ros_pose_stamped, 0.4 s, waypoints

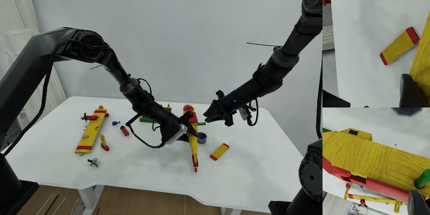R 350 -176 155, 19 62 -77, -95 -10 -31, 20. L 301 -119 97, 3 -79 -61, -5 61 -79, 30. Camera -175 -57 511, 85 9 -52, 11 -99 0
right_pose: {position: {x: 0.3497, y: -0.1759, z: 0.1551}, orientation: {x: -0.730, y: 0.591, z: 0.130, w: 0.317}}
right_gripper: {position: 0.0203}
left_pose: {position: {x: 0.3009, y: -0.1193, z: 0.0972}, orientation: {x: -0.030, y: 0.898, z: -0.439, w: 0.001}}
left_gripper: {position: 0.0301}

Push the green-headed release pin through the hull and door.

right_pose: {position: {x: 0.3417, y: -0.1844, z: 0.1624}, orientation: {x: -0.728, y: 0.597, z: 0.134, w: 0.309}}
right_gripper: {position: 0.0210}
left_pose: {position: {x: 0.3011, y: -0.1192, z: 0.0975}, orientation: {x: -0.030, y: 0.898, z: -0.439, w: 0.001}}
left_gripper: {position: 0.0000}
